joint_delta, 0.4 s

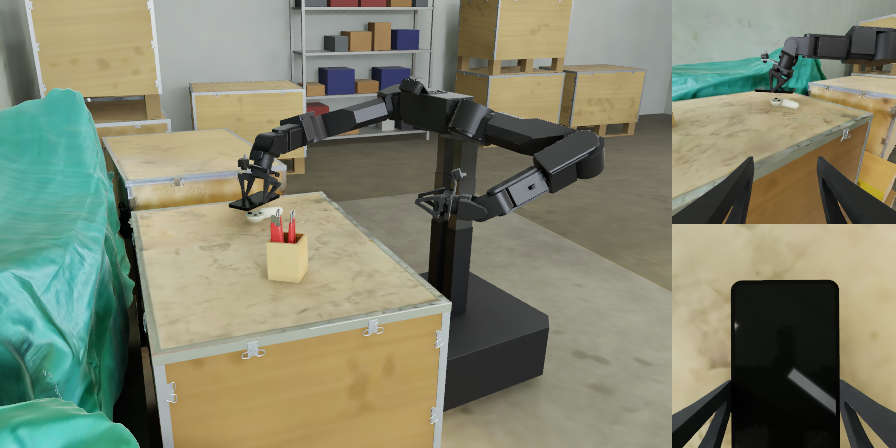R joints -77 11 75 -57 -71 -14 69, 759 -25 81, 37 21 -91, 50 -87 0, 78. L joints -64 -71 27 119 50 -20 35, 375 305 110, 71 -70 8, -70 -71 0, 49. Torso joints 160. Base. Camera 1356 1626 628, -44 -83 -34, -88 47 0

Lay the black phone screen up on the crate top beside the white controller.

R500500500500500500500486 L500500500500500500500501 B502514523
